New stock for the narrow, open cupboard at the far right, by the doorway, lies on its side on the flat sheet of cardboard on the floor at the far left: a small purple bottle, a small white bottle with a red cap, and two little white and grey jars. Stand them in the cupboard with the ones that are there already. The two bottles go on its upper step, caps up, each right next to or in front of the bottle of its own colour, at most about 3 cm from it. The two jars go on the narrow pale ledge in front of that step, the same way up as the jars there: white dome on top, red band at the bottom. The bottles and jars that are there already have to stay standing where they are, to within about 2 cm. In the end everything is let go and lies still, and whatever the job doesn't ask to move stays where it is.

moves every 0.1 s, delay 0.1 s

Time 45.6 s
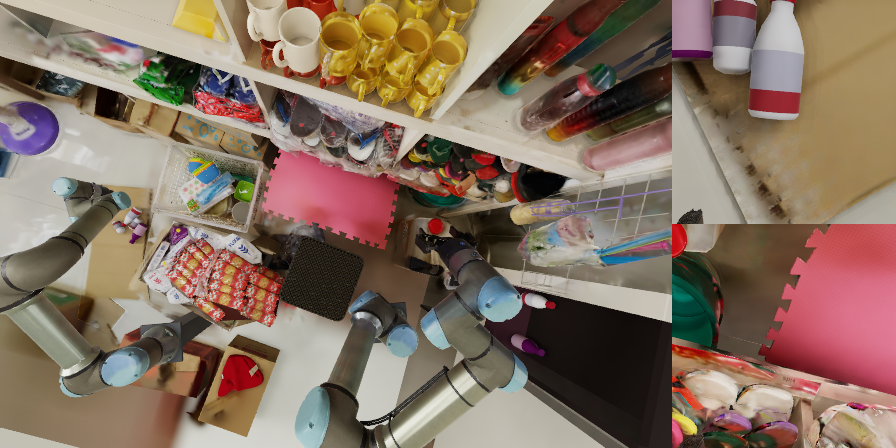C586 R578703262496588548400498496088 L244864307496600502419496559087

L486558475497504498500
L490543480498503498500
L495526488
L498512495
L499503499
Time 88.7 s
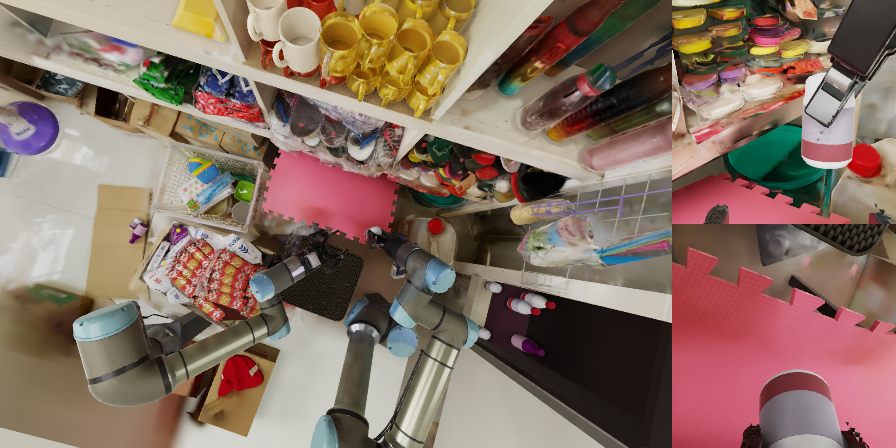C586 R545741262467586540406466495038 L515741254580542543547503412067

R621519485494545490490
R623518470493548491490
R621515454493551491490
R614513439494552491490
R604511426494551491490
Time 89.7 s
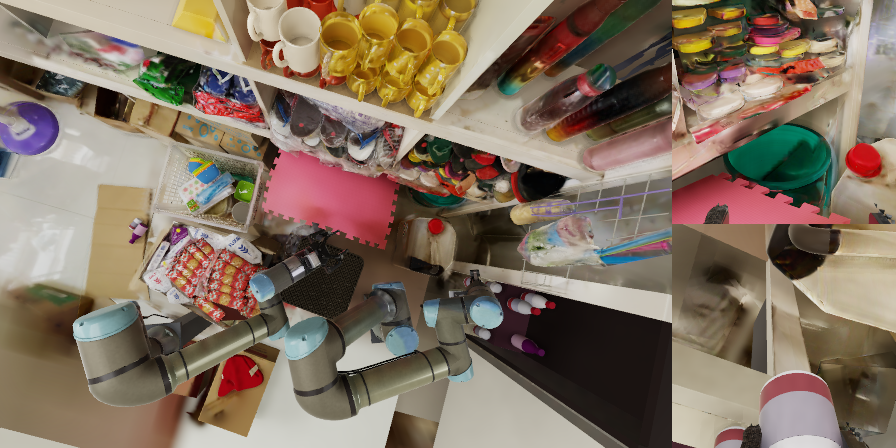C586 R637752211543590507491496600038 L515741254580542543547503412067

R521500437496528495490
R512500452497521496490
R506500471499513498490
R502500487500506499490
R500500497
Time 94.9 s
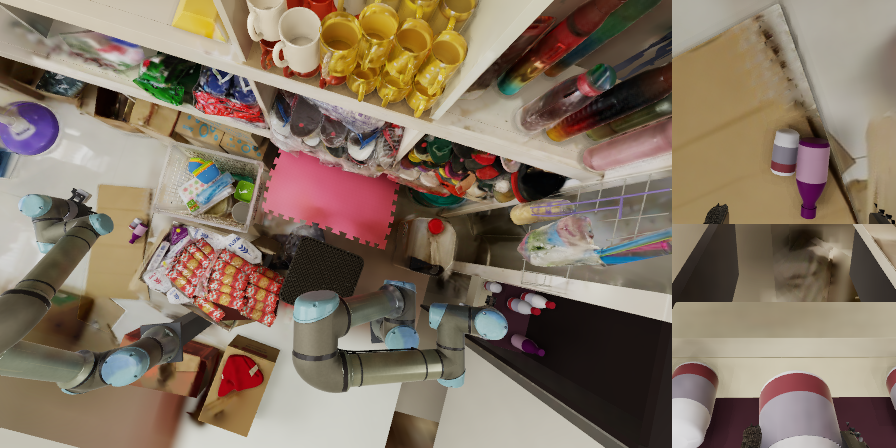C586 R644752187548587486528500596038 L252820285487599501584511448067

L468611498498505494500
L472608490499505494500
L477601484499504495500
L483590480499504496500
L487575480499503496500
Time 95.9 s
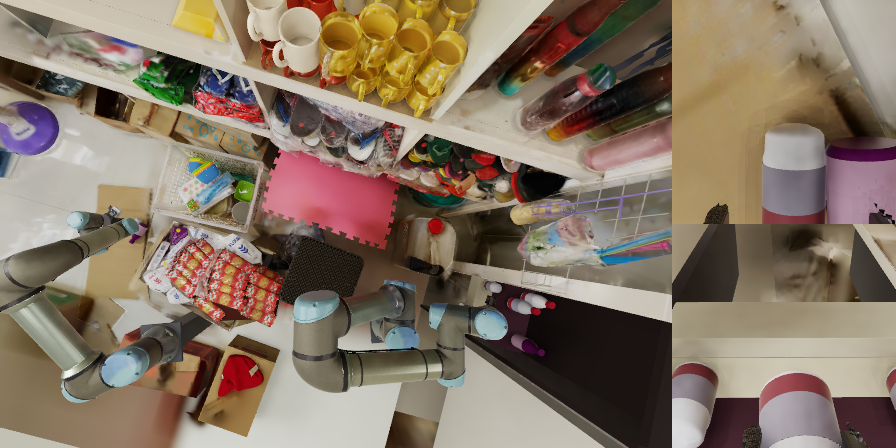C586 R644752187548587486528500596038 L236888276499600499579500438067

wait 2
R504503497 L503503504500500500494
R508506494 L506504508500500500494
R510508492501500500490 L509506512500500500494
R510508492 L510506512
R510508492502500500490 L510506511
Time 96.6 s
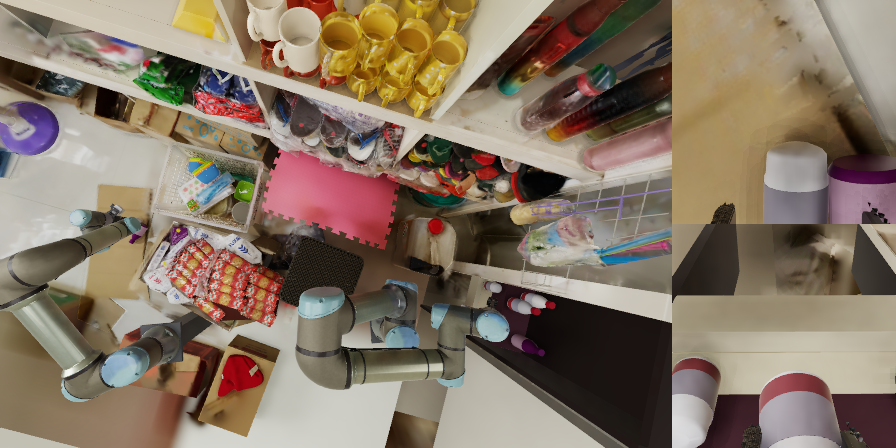C586 R647754185548587486528500596038 L238889279499600499579500438061

R510509492 L510505511
R510509493 L509505511
R509510493501499500490 L510506512
R509511494 L509507511500501499500
R508511493502500500490 L509508510
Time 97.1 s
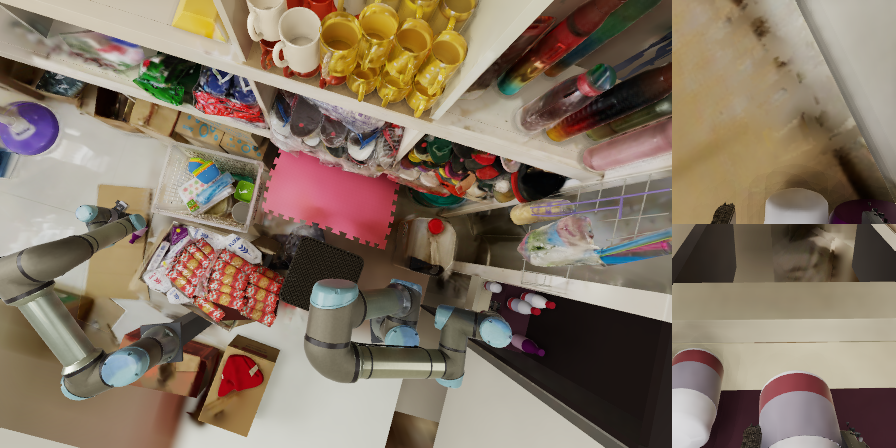C586 R651758182548587488527498596038 L242892284499600499579500438061

R508512495 L507511508
R507512495 L506513506
R507513496 L503515503
R506513496 L502515501
R506514497 L501515500
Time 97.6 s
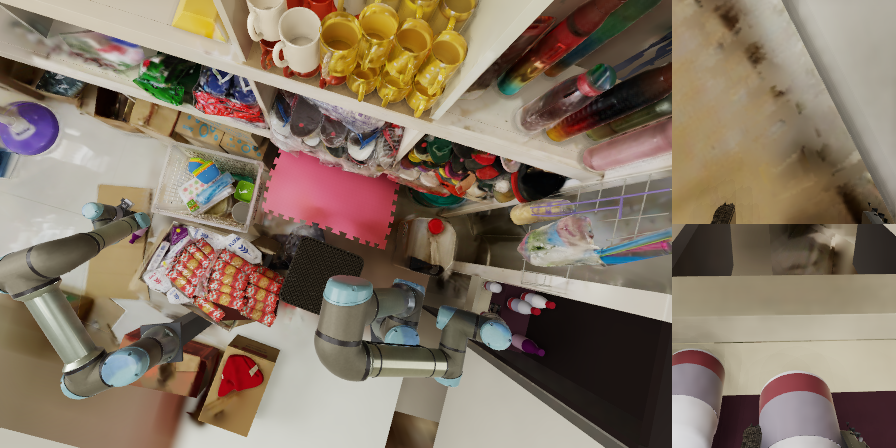C586 R654764180548587489528496596038 L244897287500600499578500438061

R505515498501500500490 L500514499
R504515498 L498510497
R504515498 L495506494
R503512499 L493502491
R502511500 L493501490
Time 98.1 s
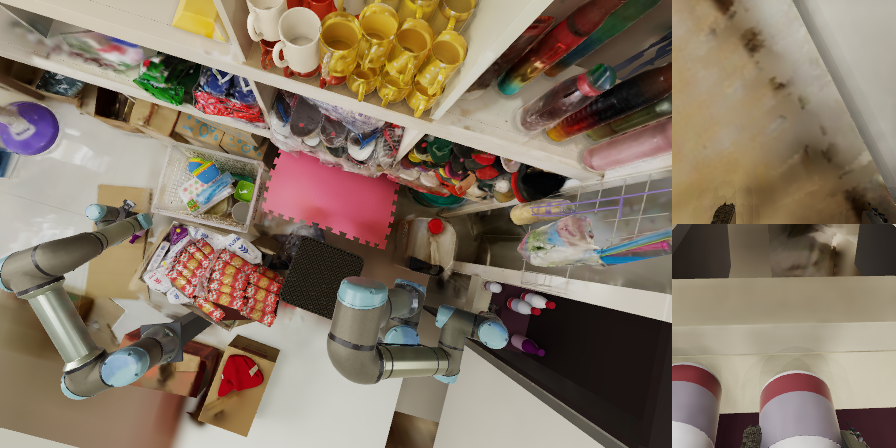C586 R656770179548587490528496596038 L243902286500600499578500438061

R501506500 L493501489
R501504500 L493500491
R501501500500500500514 L493500491
R500501500500500500508 L493499491
R500501500500500501508 L492499491
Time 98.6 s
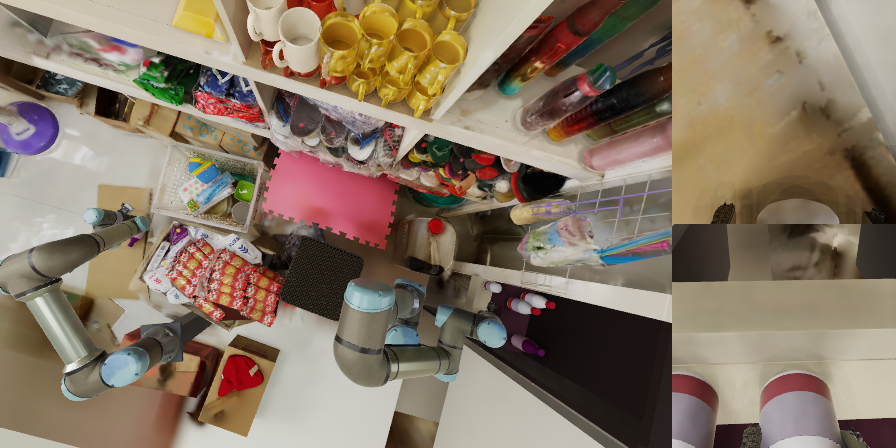C586 R657772178548587490528495596040 L240902281500600499578499438061

L492499492
L492498493
L492498492
R498496501 L492498491
R496492501 L492498492
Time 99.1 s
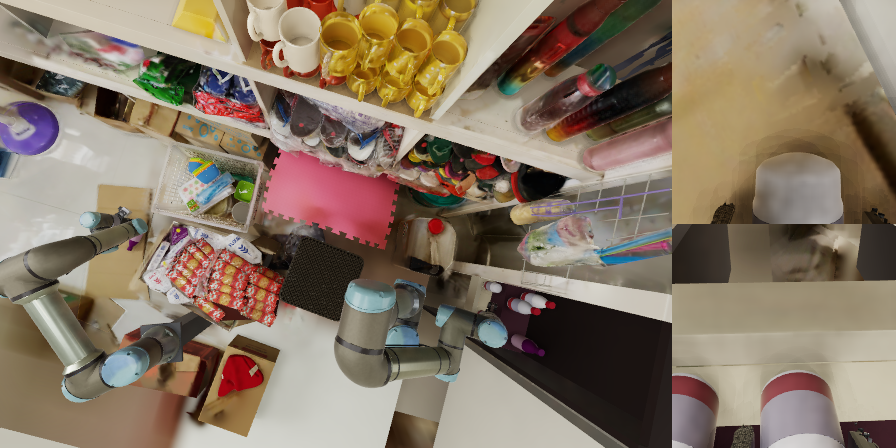C586 R657772178548587490528496596046 L237903277500600499578499438061

R494488501 L495498495501500500460
R494487501 L497498498501500500460
R493487501 L499498500501500500460
R493487501 L499498501500500500460
R493487501 L499498501500500500462
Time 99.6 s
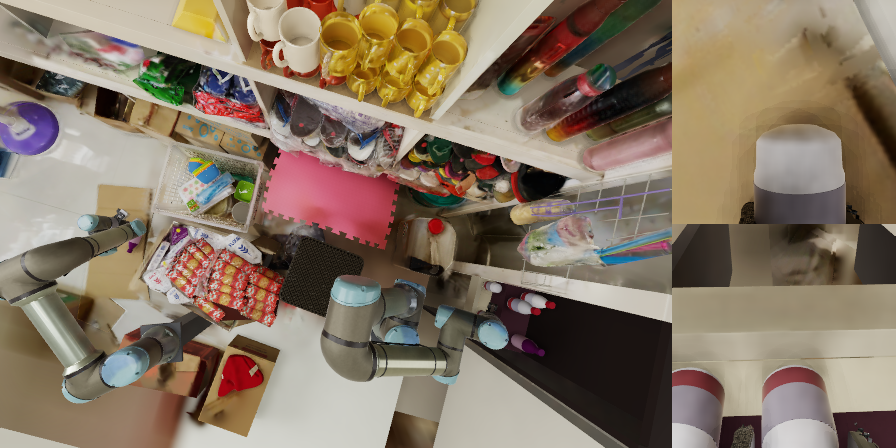C586 R654767179547587490528496596046 L235903275500600500578500438038

R494487502 L499498501500500500462
R494487503 L499493501500500501462
R493487503 L500489501
R493487504 L500485500
R493488505499500499500 L501485500
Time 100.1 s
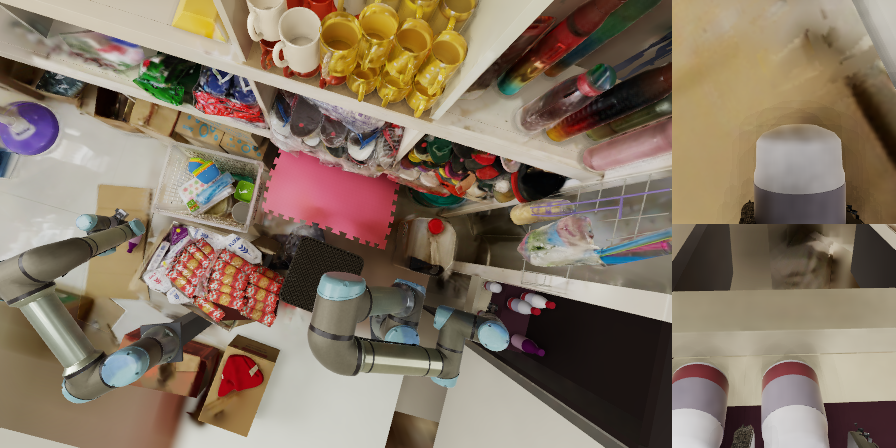C586 R651762180547587490528496596046 L235900275499600500578500438038

R493489507498500499528 L500484500
R493489507498500500528 L500484500
R493489507499500500527 L500484500
R493489508499500500514 L500484500
R493490508 L501484500
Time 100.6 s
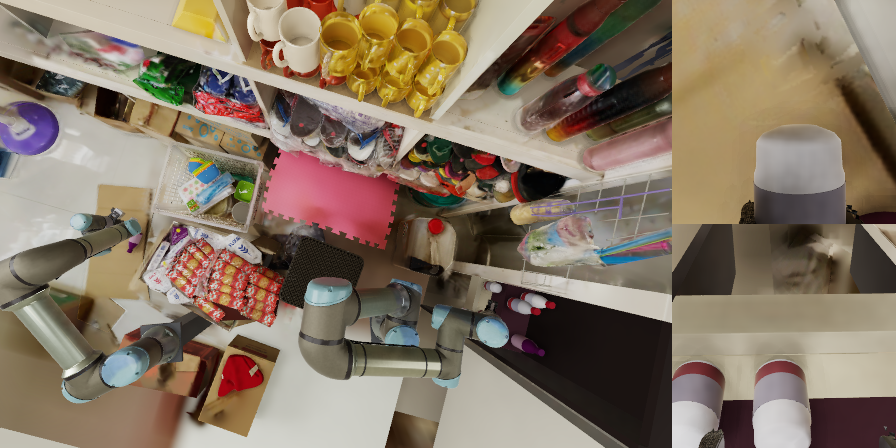C586 R648757183548587488528497596073 L235893275499600500578500438038

R493490509498500500500 L501483500
R493490508 L502484500
R493490509498500500500 L502484500
R496493505 L502490500
R499497503 L501495500
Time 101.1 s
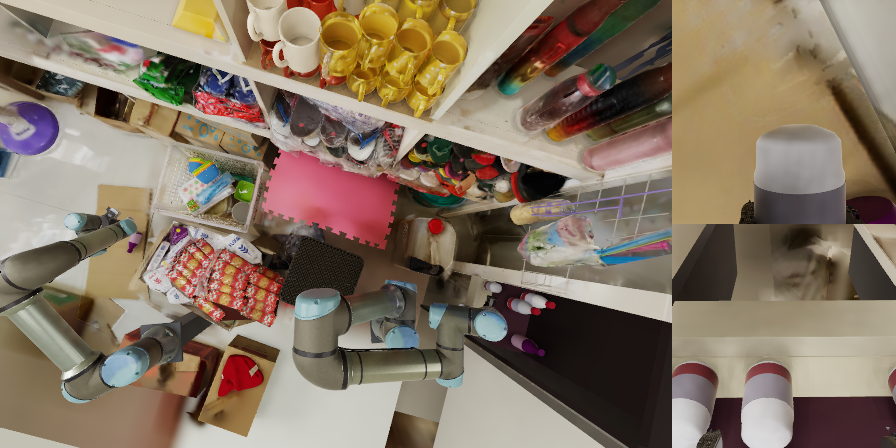C586 R645753187548587486528500596074 L235886275499600500578500438038

hold
hold
hold
hold
L501495502
L502482506500499500490
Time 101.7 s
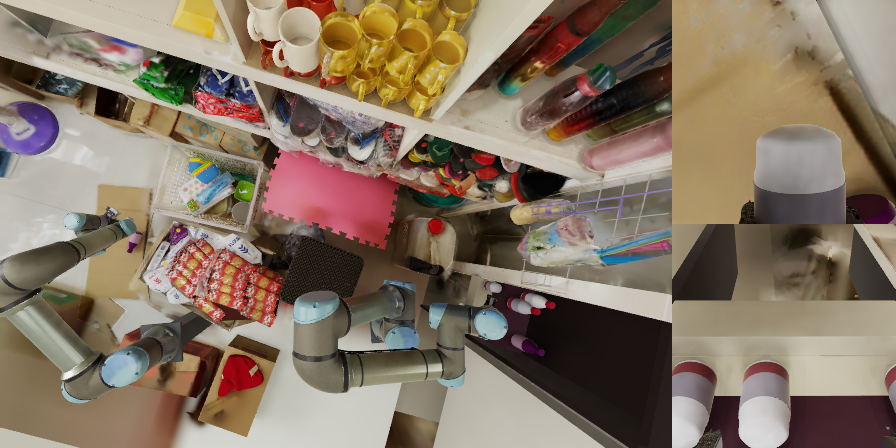C586 R645752188548587486528500596074 L236885275499600499578500438038

L505462513500498502490
L509441518500497503490
L515424520500497504490
L519410518501496504490
L524401515501496505490
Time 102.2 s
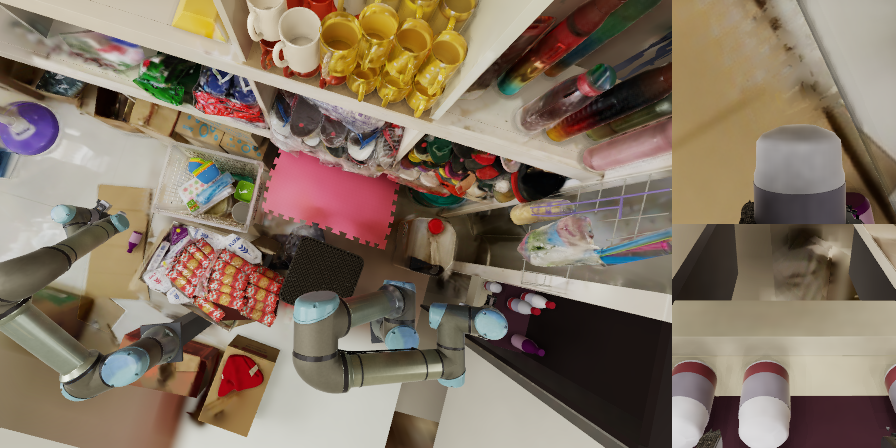C586 R645752188548587486528500596074 L240862281496600499580503441038

L528394508502495506490
L532392501502495506490
L534394491502495506490
L535400484502495506490
L534409477503495506490
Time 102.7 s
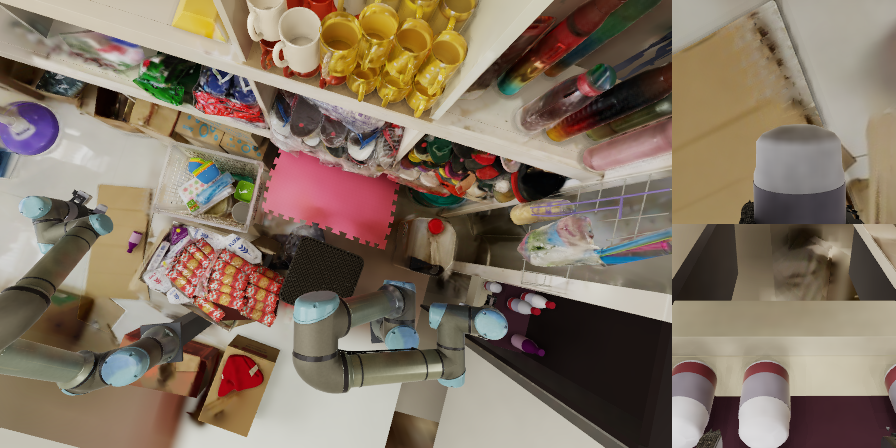C586 R645752188548587486528500596074 L254813282487599501584512447038

L531419472504495505490
L527430469503496505490
L523442469503496504490
L519455473502497503490
L514469478502497502490
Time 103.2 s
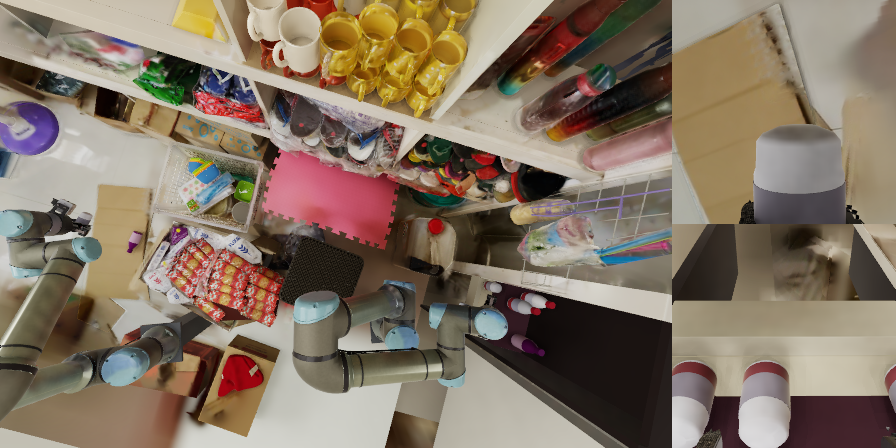C586 R645752188548587486528500596074 L267780269479598505586521454038

L508482486
L503493494
hold
hold
hold
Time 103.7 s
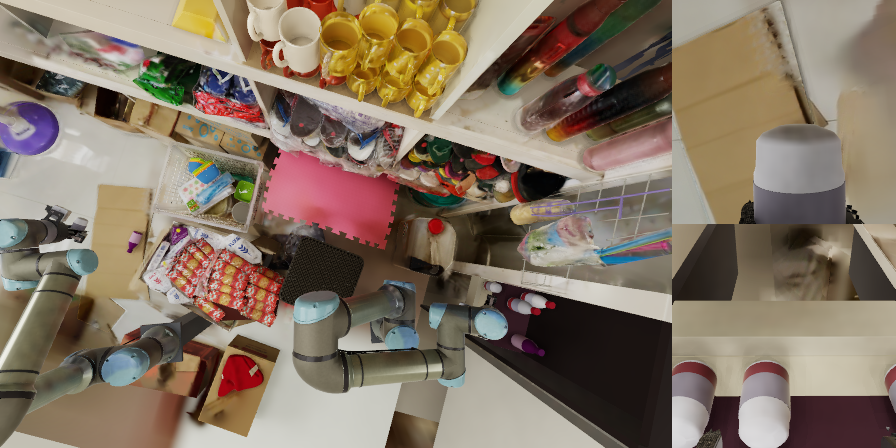C586 R645752188548587486528500596074 L269773264477597506587523456038

hold
L505500506501501500490
L519499524505503500490
L541498549509506499490
L568496573514508498490
L597494588517511496490
L627491594520513494490
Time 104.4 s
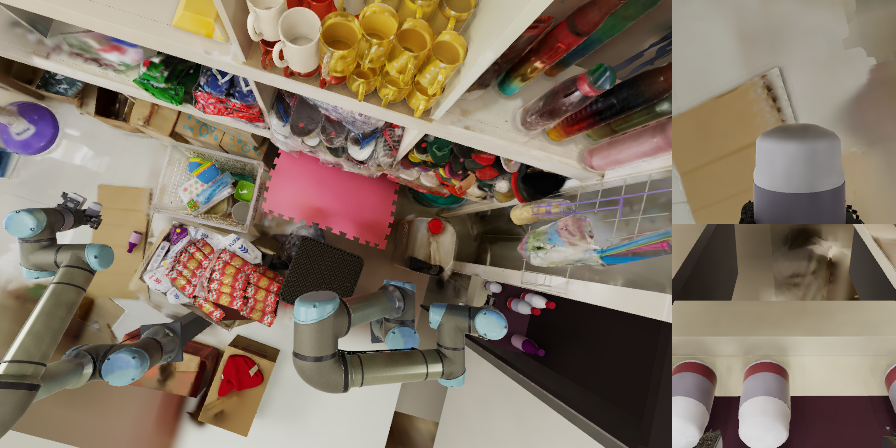C586 R645752188548587486528500596074 L287772283480596520584528452038

L589494560513510495490
L608492555514511492490
L642489554517513489490
L627490545515511490490
L636490529514512488490
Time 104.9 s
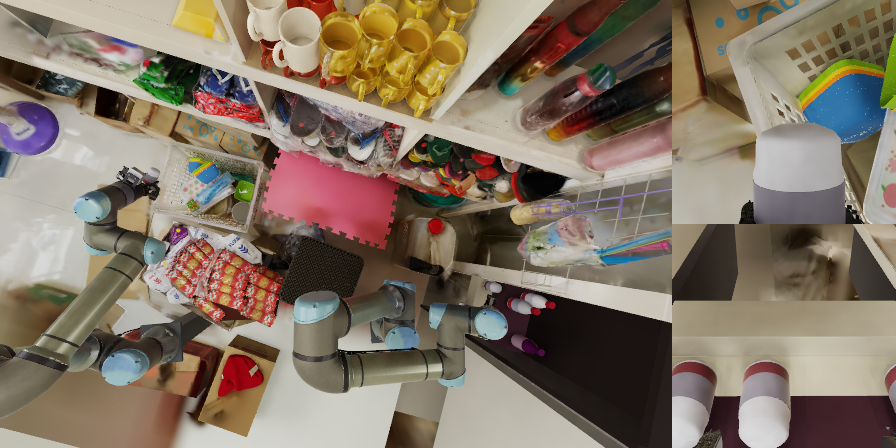C586 R645752188548587486528500596074 L344768314498588547577531445038

L666485515515515484490
L648488510512514486490
L645487489510514485490
L665484469510517481490
L645486470508515483490
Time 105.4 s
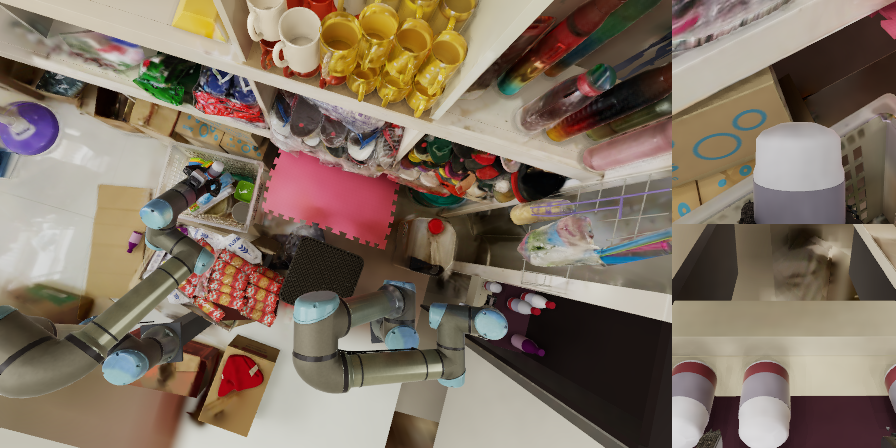C586 R645752188548587486528500596074 L409762317528574560571526435038

L631488454505514483490
L636485435504515481490
L620487440504513484490
L598489438502512486490
L594489429501513485490
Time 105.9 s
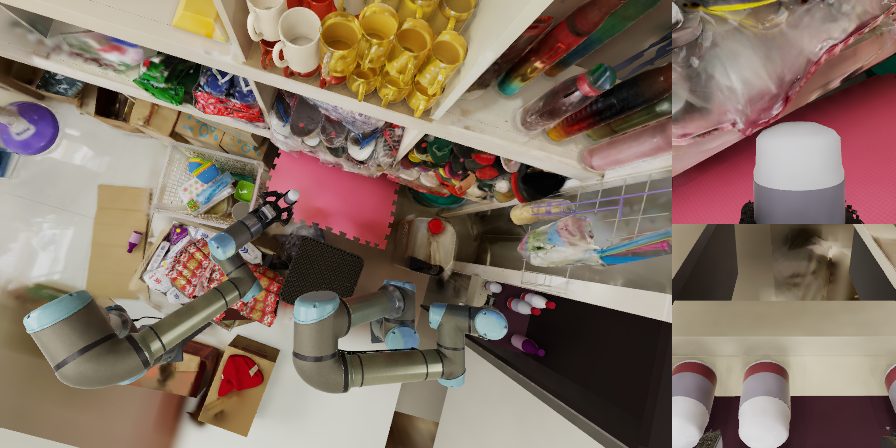C586 R645752188548587486528500596074 L471755293561557556560513421038

L581491437501512487490
L557494447500509490490
L547494453500507492490
L547495452499507492490
L519498480500503497490
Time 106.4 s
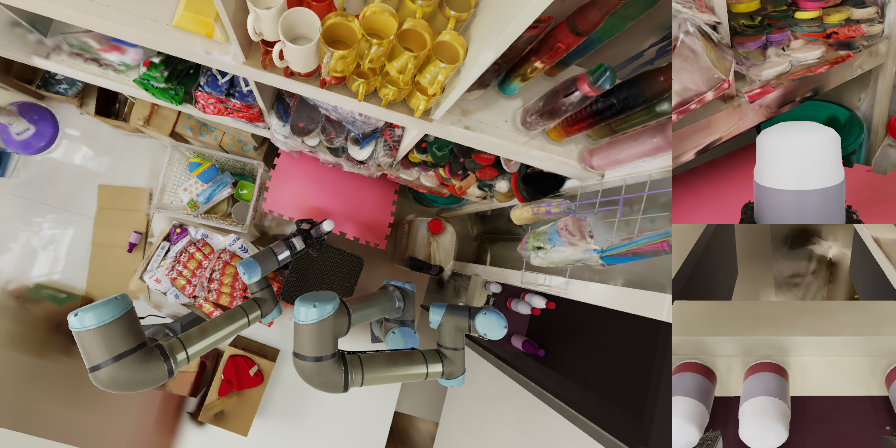C586 R645752188548587486528500596074 L503751265578543544548504412038

L504500496
hold
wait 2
R499500504500498500500
R496500515501493501500
R492501533502485503500
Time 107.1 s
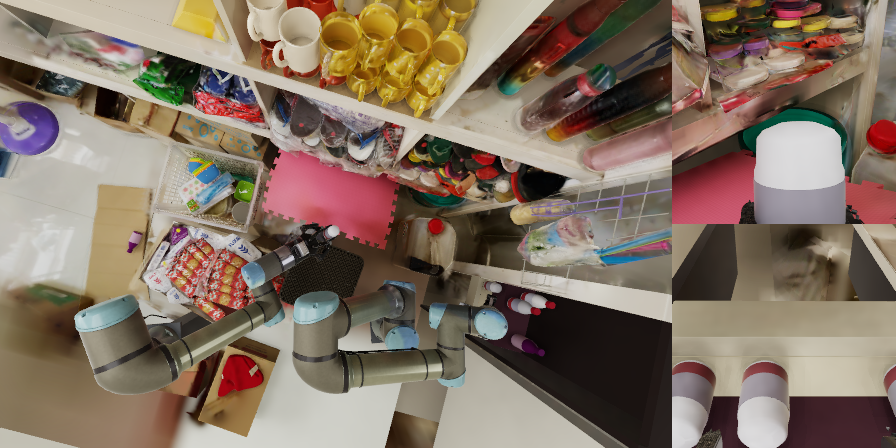C586 R644752189548587487526500596074 L506751262580542543546503411038

R486500551503477505500
R477500567503469506500
R465499578504463506500
R451499585505459507500
R436497587505455508500
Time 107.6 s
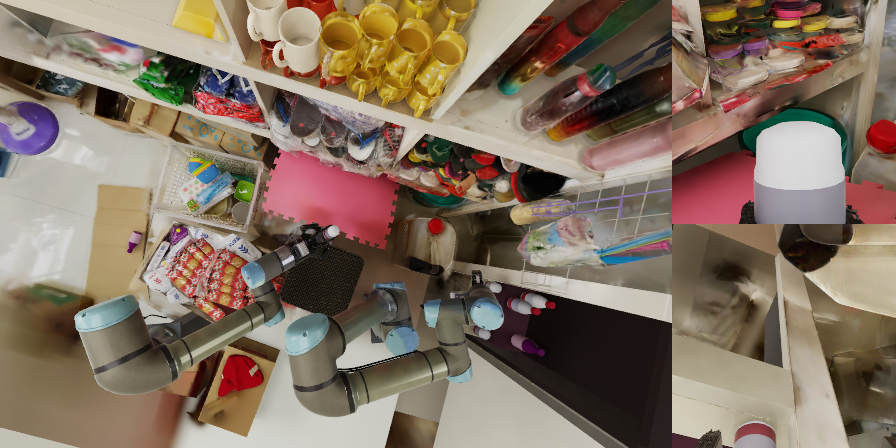C586 R634752216541590512483495598074 L506751262580542543546503411038

R420494586505452509500
R405491579506450509500
R393489569507449509500
R383487556507449509500
R378484542507450509500
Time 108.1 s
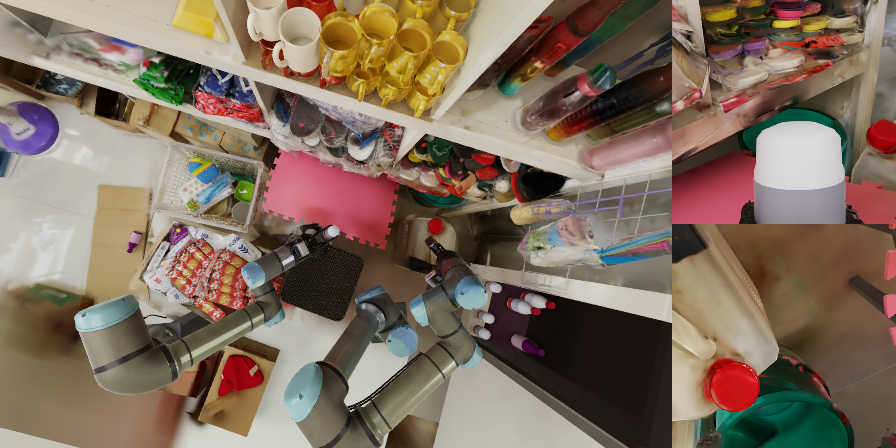C586 R594749252506591540420480557074 L506751262580542543546503411038

R377482526506452509500
R381481511506455510500
R388480498506459510500
R400481489506464509500
R414482483505469508500
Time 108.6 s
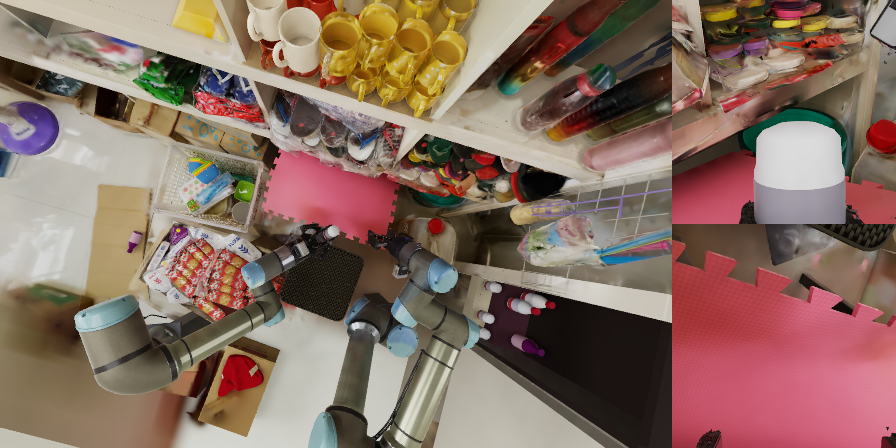C586 R539741261462584538408464488074 L506751262580542543546503411038

R431485482504475507500
R450488484503482505500
R470493489502489503500
R487496495501495501500
R497499499
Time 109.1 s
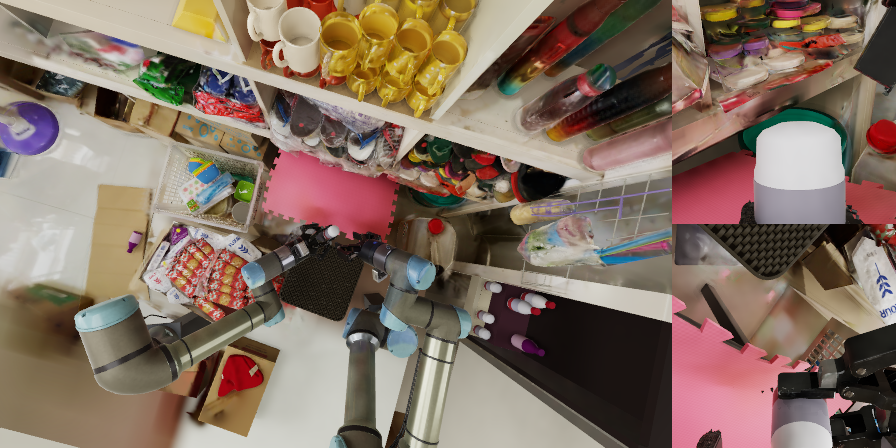C586 R514735255445579527420458457074 L506751262580542543546503411038

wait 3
L503496498
L506493495
L509490493
L508488493
L509488493
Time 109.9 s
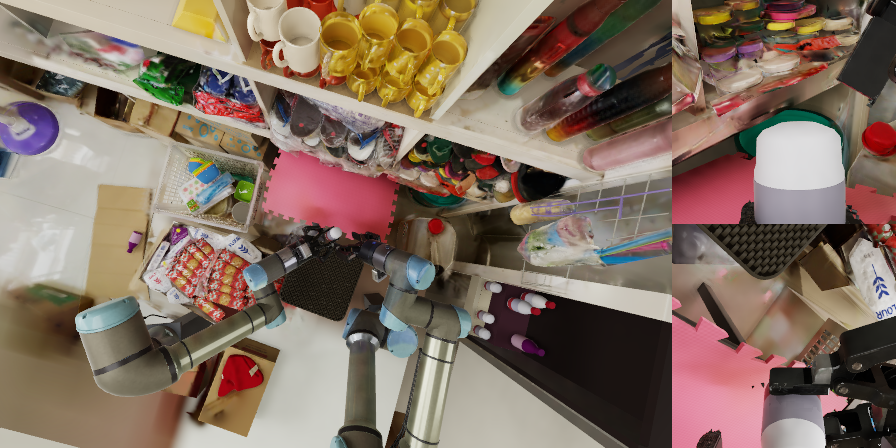C586 R513735254444579527420458457074 L509749260580542543546503411038

L508488493
L509487493
L508487493
L508488493500499499490
L508488493
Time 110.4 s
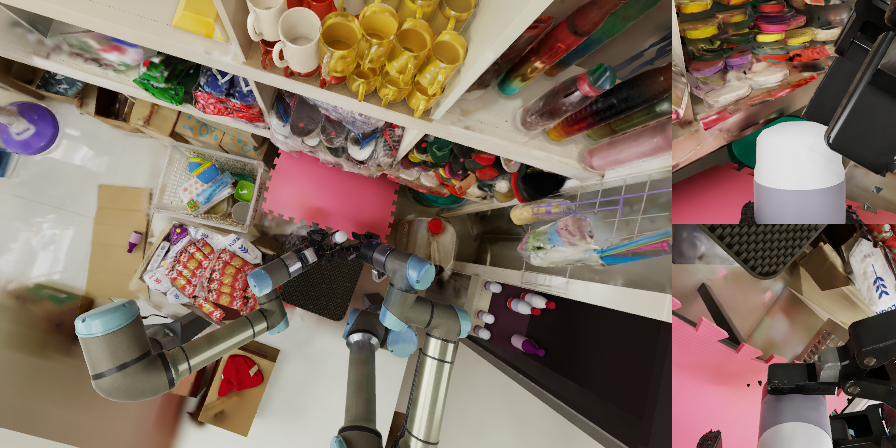C586 R513735254444579527420458457074 L513745257580542543546503411038

L507489494
L506489495
L503493498
L501495499
L500497500
